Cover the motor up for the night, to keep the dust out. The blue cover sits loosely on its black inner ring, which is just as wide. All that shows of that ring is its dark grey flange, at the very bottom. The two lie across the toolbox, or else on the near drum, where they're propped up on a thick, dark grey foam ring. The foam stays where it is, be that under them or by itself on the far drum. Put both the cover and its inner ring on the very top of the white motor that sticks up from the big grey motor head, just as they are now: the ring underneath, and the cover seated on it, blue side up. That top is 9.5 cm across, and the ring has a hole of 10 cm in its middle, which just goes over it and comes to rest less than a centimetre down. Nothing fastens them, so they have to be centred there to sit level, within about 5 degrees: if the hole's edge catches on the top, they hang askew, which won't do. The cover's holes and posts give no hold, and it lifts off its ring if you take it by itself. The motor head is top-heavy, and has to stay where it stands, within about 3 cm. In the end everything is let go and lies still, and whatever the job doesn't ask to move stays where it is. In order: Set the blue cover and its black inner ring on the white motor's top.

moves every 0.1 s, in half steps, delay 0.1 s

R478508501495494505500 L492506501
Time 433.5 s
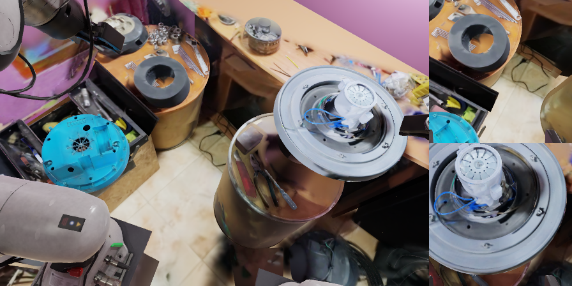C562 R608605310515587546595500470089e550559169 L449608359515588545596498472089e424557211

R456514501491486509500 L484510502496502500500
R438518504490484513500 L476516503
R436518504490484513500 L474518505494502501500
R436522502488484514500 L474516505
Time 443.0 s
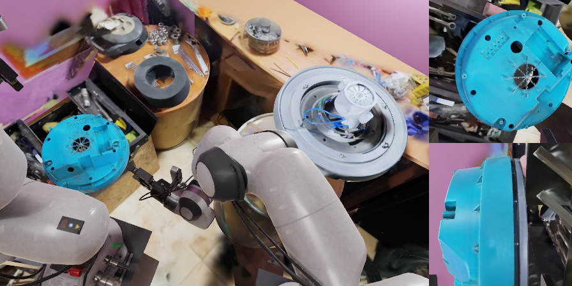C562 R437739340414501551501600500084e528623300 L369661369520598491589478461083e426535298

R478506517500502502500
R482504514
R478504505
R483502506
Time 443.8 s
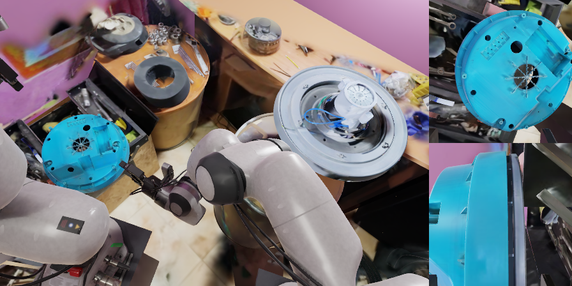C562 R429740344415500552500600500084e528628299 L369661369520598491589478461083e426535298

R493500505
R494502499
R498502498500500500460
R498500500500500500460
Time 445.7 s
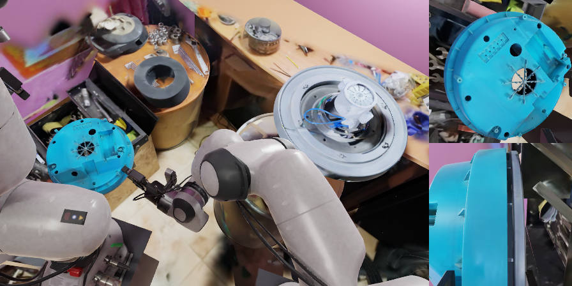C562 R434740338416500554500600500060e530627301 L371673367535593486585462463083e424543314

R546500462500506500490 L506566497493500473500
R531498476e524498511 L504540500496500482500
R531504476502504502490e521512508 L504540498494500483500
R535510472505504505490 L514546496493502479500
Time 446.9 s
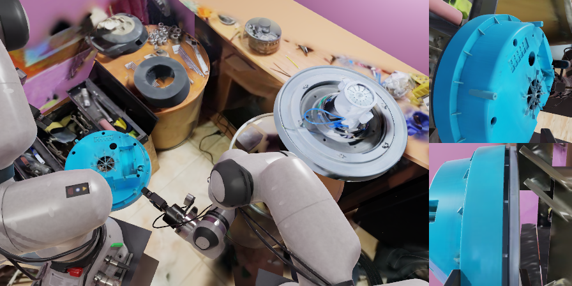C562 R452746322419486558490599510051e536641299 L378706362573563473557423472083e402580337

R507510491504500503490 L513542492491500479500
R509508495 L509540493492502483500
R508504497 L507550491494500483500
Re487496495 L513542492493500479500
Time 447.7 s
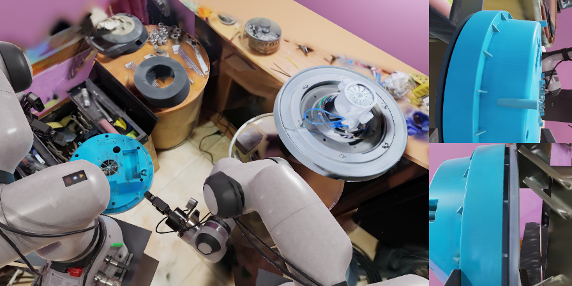C562 R454748320420483557488598512050e533645296 L384725358587539469533408479083e388610336

L507536491495500489500
L502520496495500491500
L500510498495502495500
L502514496497502494500
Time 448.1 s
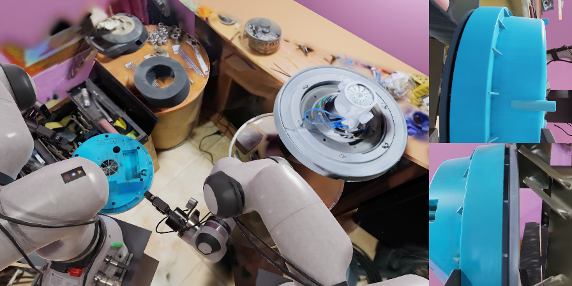C562 R454748320420483557488599512050e533644296 L386731357590529468525405482083e385622333

L502510496
L500508496496502498500
L500508498496502498500
L504512498498502496500
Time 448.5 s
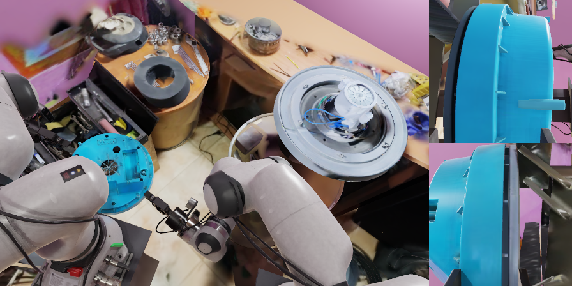C562 R454748320420483557488599512050e533644296 L387733356591526467521404483083e384628331

L502512496498500496500
L498504498e488516485
L496498500e491504491
L496500500
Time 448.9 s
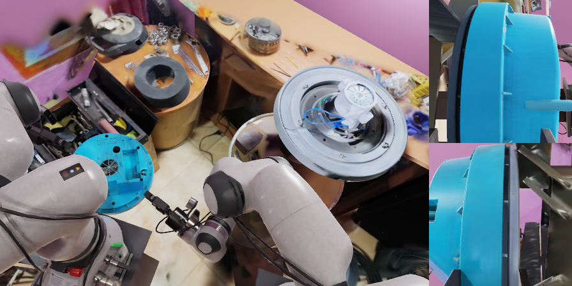C562 R454748320420483557488599512050e533644296 L388735356592523467518403484083e383633329

hold
hold
hold
hold
hold
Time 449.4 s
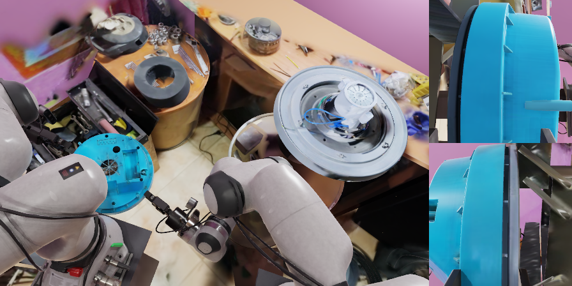C562 R454748320420483557488599512050e533644296 L388735356592523467519403484083e382632329

hold
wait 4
L508506501500496498500
L514512500498494496500
L516514502499492494500
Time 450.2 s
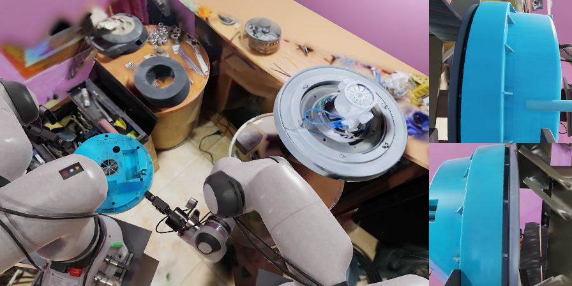C562 R454748320420483557488599512050e533644296 L388735356592523467519403485083e382633329

L511512505500494496500
L508506503
L512504503500496498500
L516506500
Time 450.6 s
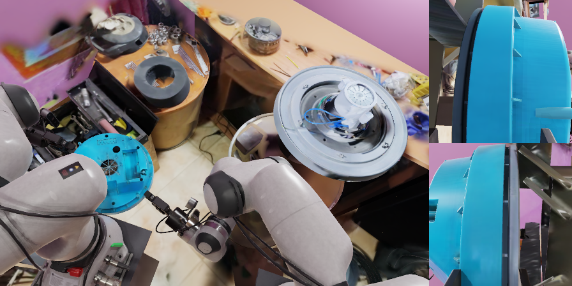C562 R454748320420483557488599512050e533644296 L391738356593520470517402486083e382634328

L510504499
Le491494493
L500498504e489496491
L500500502500498500460
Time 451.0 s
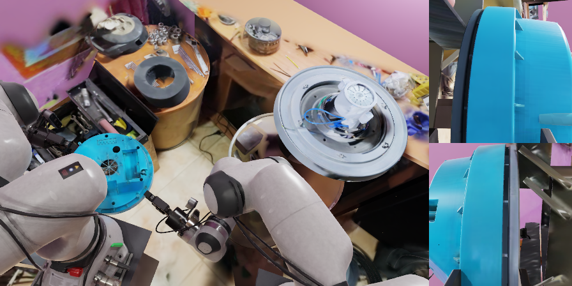C562 R454748320420483557488599512050e533644296 L393738355594520471517402486083e382633328

L500500500500498498460
L502500502500500500460
L502500502500500500460
L500500500500500500460
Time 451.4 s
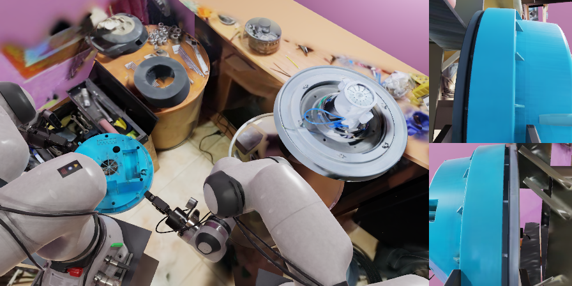C562 R454748320420483557488599512050e533644296 L393738355594520472517402487062e381633327

L500500500500500500460
R498500500500500500530 L500500500500500500460
R498500500500500500530
R500500500500500500530
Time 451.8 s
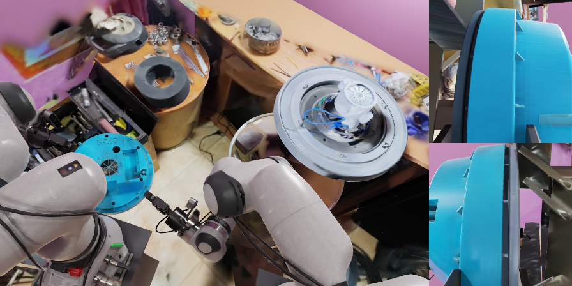C562 R454748320420483557488599512050e533644296 L393738355594520472517402487062e381633327

R500500500498500502522 L500500500500500500460
R504502498498500500513 L500504500502500500460
R504502498 L500506500502500500460
R504502498 L500508500502500502460
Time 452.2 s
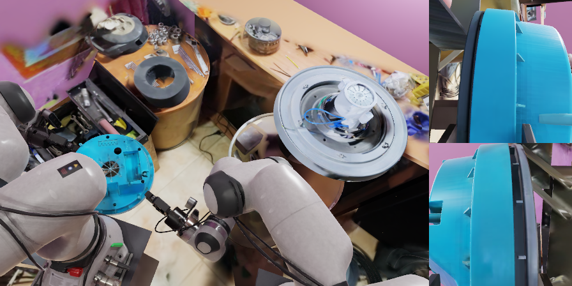C562 R454748321420483557488599512080e533644296 L393737355594519471516402487055e381633327

R504502498 L500508500500500502460
R504502500 L500508500
L500508502
L500508502
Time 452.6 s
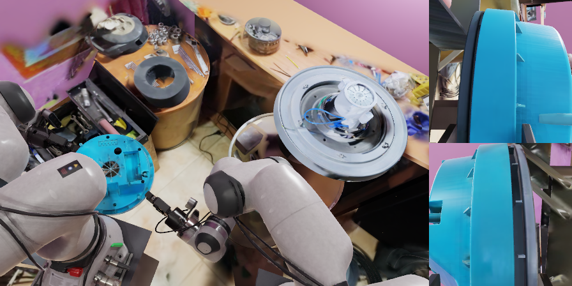C562 R454748320420483558488599512080e533644296 L393737355594519471516402487055e381633327

L500508502
L500508502
R501496508500498498500 L500508502
R500494514498496496500 L500508502
R498492516497496494500 L500508502
R495492513 L500508502
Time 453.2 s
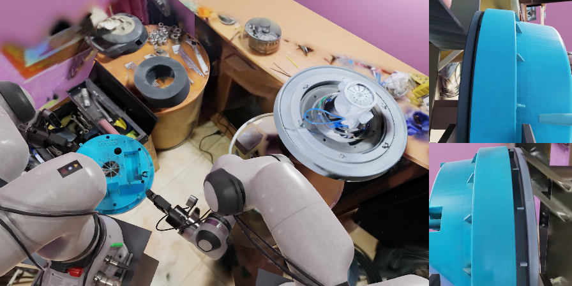C562 R454748322419485556490599511081e533642297 L393737355594519471516402487055e381633327

R495492513500498498500 L500508500
R494490517 L500508500
R492490519498498498500 L500508500
R490490513 L500508500
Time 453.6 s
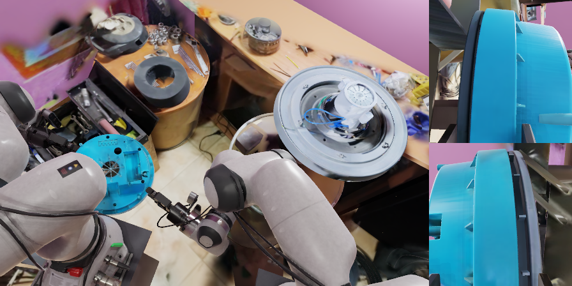C562 R455747324418488555492599509081e533639298 L393737355594519471516402487055e381633327

R489492509 L502508500
R489492509502502502460 L502508500
R489490509502502502460 L502508500
R489488509502500502460 L502508500
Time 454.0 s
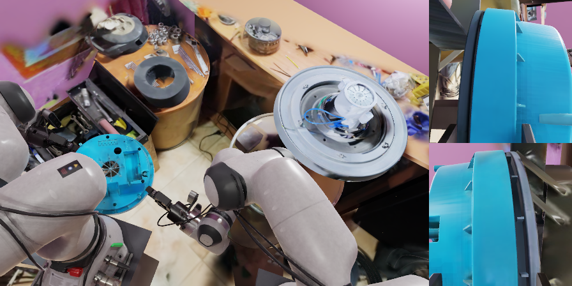C562 R455748324417490556494599508073e533638299 L392737356594519471516402487055e381633327

R485482508502500504460 L504508500
R483480508503500506460 L504510498
R479478509503498506460 L506508497
R481482508503498506460 L506510497
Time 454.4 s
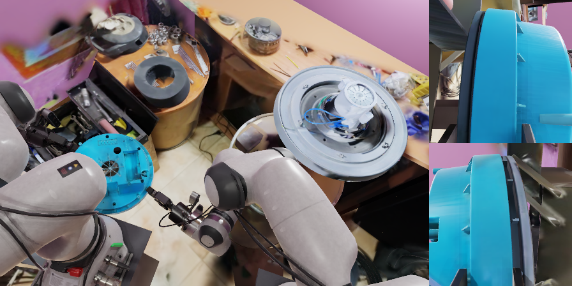C562 R456749324418491556494600508041e533638299 L392737356594520471517402487055e381633327

R481484508502498504460 L506510497
R481484508502500504460 L507510495
R481484508 L507510495
R481484508 L507510495
R481484508 L507510495
R481484508 L507510495
R481484508 L507510495
R481484508 L507510495
R481484508 L507510495
R481484508 L507510495
R492490503 L507512495
R502494498 L507512495
R507496495 L509514495
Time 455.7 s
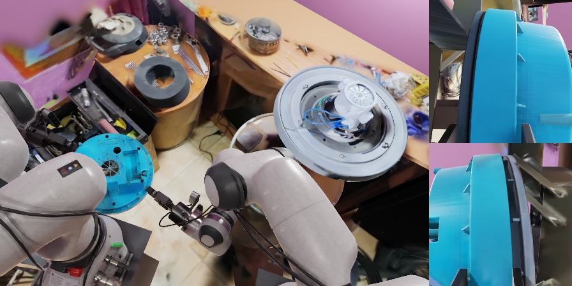C562 R456748324418490556494599508040e533638299 L392737356594520472517402487055e381633327

R509498495 L508514497
R507500495502498502514 L504514498
R509500495502498500508 L502514500
R509502495500500500515 L500512500
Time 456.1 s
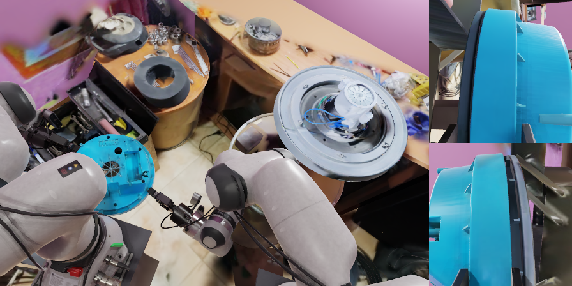C562 R458748323418489556492599509039e534639298 L393738355594519471516402488055e381633327

R505502495500500500508 L500512500
R500504498500500502540 L500512500
R498508500500500502535 L500512500
R498512500500500500533 L500512500e493504491
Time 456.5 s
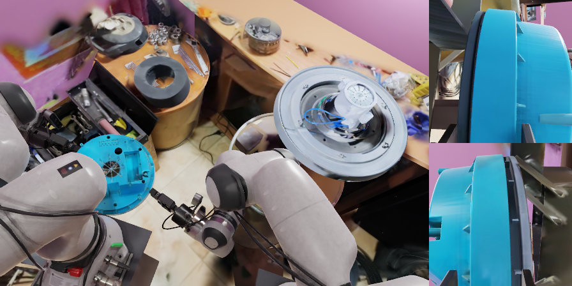C562 R459749323418488555492599509061e534640298 L393738355594519471516402488055e381634327

R496510500500500500523 L500512500e493504491
R496506500500500500513 L498512500
R498504500 L498512500
L498512500
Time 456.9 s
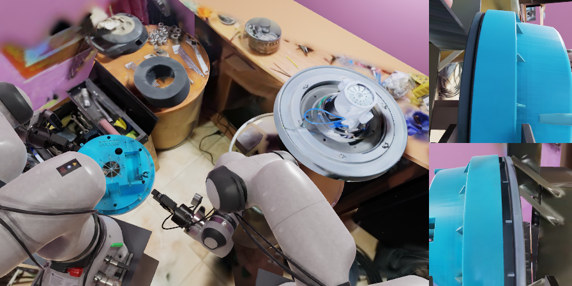C562 R459750323418488556492599509089e534641298 L393738355594519471516402487055e380634326

L498512500
L498512500
L498512500
L498512500
L498512500
L498512500
L498512500
L498512500
L498512500
L498512500
R492498503502500500500 L498512500
R489496505 L498512500
R485496508504500500500 L498512500
R491498505 L498512500
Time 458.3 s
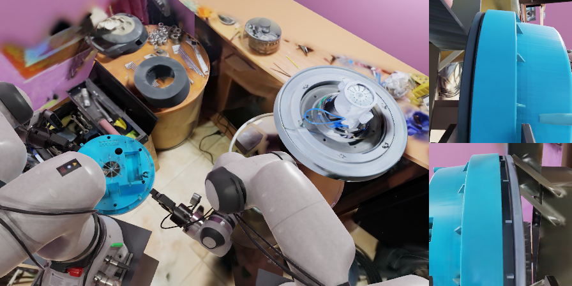C562 R457750323418488555492599510089e534641297 L393738355594519471516402487055e380634326

R493498505 L498512500
R492496503 L498512500
R494496503 L498512500
L498512500
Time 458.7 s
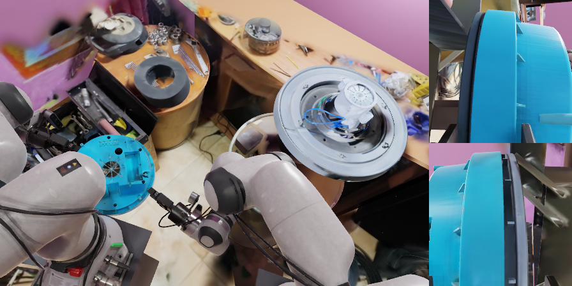C562 R455749324418487555492599511089e533641297 L393738355594519471516402487055e380634326

R500496500500500500460 L498512500
R500496500500500500460 L498512500
R500496500500500500460 L498512500
R500496500500500500460 L498512500
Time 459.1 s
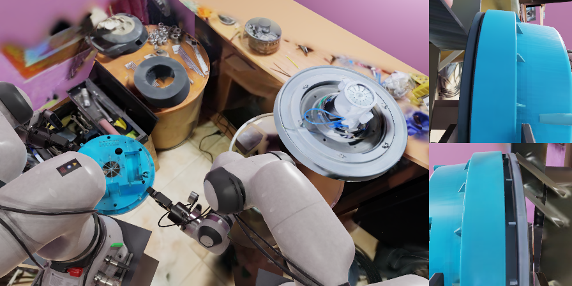C562 R455749325418487555492599511071e533641297 L393738355594519471516402487055e380634326

R500496500500500500460 L498512500
R500498500500500500460 L498510500502500502460
R500498500500500500460 L498510500502500502460
R500498500500500500460 L498510500502500502460
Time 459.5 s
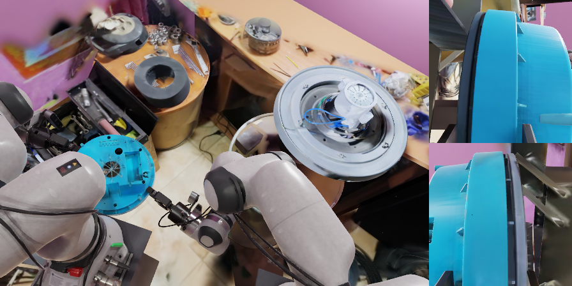C562 R455749324418487555492599511062e533641297 L393738355594519471516402488056e380633326

L498510500
L498510500
L498510500
L498510500
L498510500
L498510500
L498510500
R498496500 L498504500504500500490
R498492500 L500498500
R498492500
R498494502 L502498498502500498519
R498496502 L504498498502502498519
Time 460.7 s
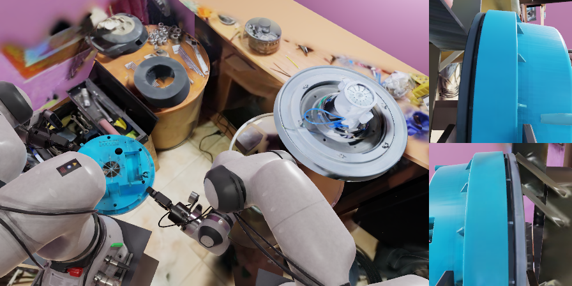C562 R456748324418488555493599511061e533640298 L393738355594519471516402487056e380633326

R498496502 L507496495502502498519
L509494493500500498513
L505490495
L502490498
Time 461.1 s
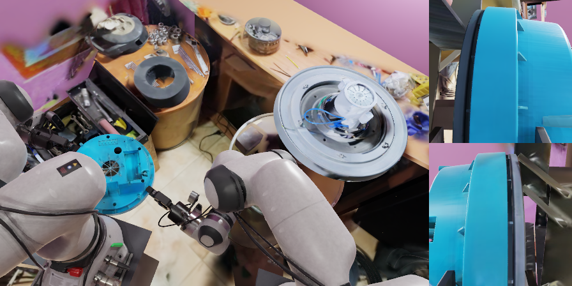C562 R455748324418487555492599511059e533640298 L395739355594519471516402486076e381633327

L500490500502500498460
L500492500502500498460
L500490500500500498460
L500492502500500498460
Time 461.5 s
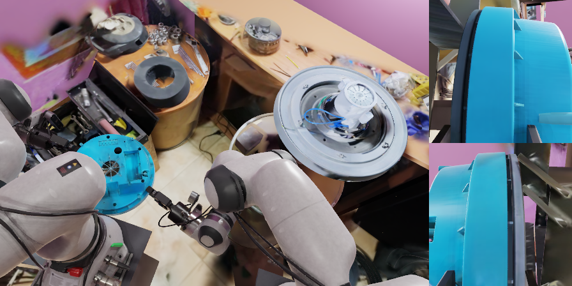C562 R456748324418487555492599511060e533640298 L394738354594519471516402486063e380632327

L502492502500500498460
L502492502500500498460
L502492500
L502492500
L502492500
L502492500
L502492500
L502494500
L502494500
L502494500
L502494500
R500488502 L504480502
R502474504 L506468503
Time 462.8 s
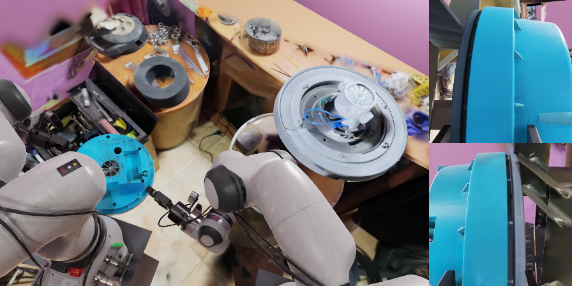C562 R455748325418487555492599511060e533639298 L394738355594519471516402486063e380630327

R507454507 L511450507
R513442508 L515444508
R520428512498500496490 L522434511497500494490
R524420515497498494490 L524430513495500495490
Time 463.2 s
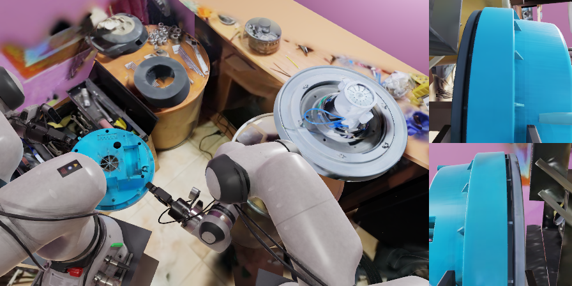C562 R456740326418487556492599511059e533633301 L395730356594519471516402486063e380623329

R528410517495498495490 L528424515495500493490
R528408519493498495490 L530422516493500493490
R530406518493500495490 L532422516493500493490
R532406518493500493490e543382505 L534424516493500491490
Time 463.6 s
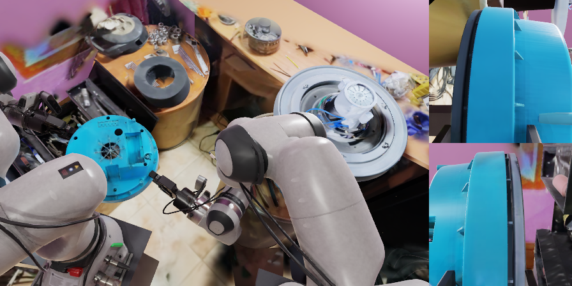C562 R462720330417493555496600507059e538608305 L400714361595514471512401490063e382610332

R535406520493500495490e546384494 L536424516493498491490
R535408522493500495490 L536424518493498491490
R535408522495500495490 L539422519495500493490
R535408520496498497490 L538420517495500495490
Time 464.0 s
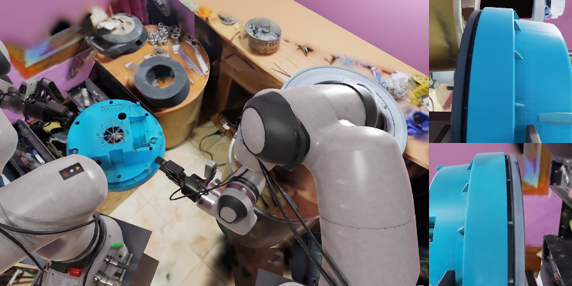C562 R469704335417498555500600503059e545587304 L406701365595509471508400494062e384601333

R541412519 L546420517495500495490e513434492
R545414521498498498490 L548420516e517430490
R547414520 L552418516
R549414520 L554414516
